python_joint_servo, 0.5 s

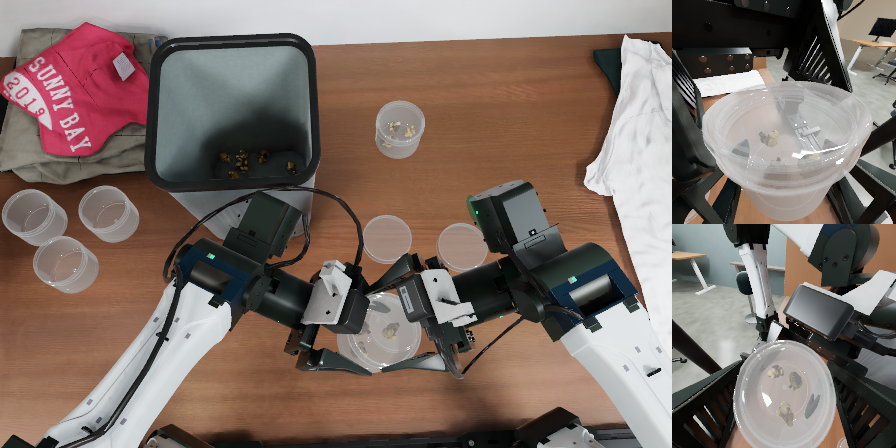R joints 23 67 62 -62 -68 -68, 142 -18 292, -22 91 -34, 96 26 6, 83. L joints -30 78 58 -56 68 68, 144 -9 237, -37 -86 -35, -93 36 10, 79. Camera 26 37 922, 36 -1 -93, -4 -100 0
right.servo_j([0.394, 1.166, 1.087, -1.073, -1.192, -1.184])
right.gripper.move(0.083)
left.servo_j([-0.518, 1.366, 1.021, -0.970, 1.188, 1.180])
left.gripper.move(0.079)

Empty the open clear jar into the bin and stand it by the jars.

right.servo_j([0.228, 0.902, 0.938, -0.903, -1.187, -0.802])
right.gripper.move(0.043)
left.servo_j([-0.444, 1.200, 0.928, -0.823, 1.128, 1.016])
left.gripper.move(0.038)
